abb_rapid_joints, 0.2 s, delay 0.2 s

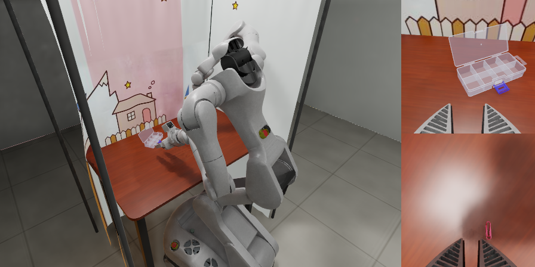R joints 77 -55 -164 -121 -156 19 -36, 402 -284 44, 3 6 -100, -93 -36 -5, 16. L joints 81 6 33 -142 -10 56 35, 421 27 68, 79 -9 -61, -12 -99 0, 37. Base. Camera -451 791 923, 50 -66 -56, -80 -60 0
T_ROB_R: MoveAbsJ [77.0,-54.6,-163.9,-120.7,-156.2,19.1,-35.7], vmax, fine, tool0;
T_ROB_R: g_MoveTo 16.1;
T_ROB_L: MoveAbsJ [80.9,6.5,33.0,-142.2,-9.8,56.1,34.9], vmax, fine, tool0;
T_ROB_L: g_MoveTo 36.8;
Set_base [0.0,0.0,0.0];

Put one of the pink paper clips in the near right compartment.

T_ROB_R: MoveAbsJ [75.4,-51.9,-165.1,-121.0,-159.3,19.2,-36.4], vmax, fine, tool0;
T_ROB_R: g_MoveTo 18.0;
T_ROB_L: MoveAbsJ [80.9,6.5,32.8,-142.3,-10.0,56.4,34.7], vmax, fine, tool0;
T_ROB_L: g_MoveTo 38.3;
